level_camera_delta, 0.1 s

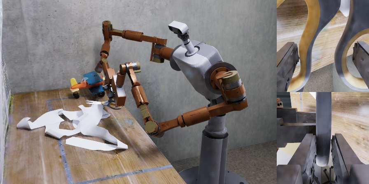R -139 639 1683, 28 52 -81, -18 85 49, 10. L -127 659 1635, -17 85 50, -23 -53 82, 38. Base. Camera 813, 0 34 94, 100 0 0

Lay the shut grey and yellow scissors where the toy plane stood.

R500500500500500500490 L499500496499506504511 B500500500
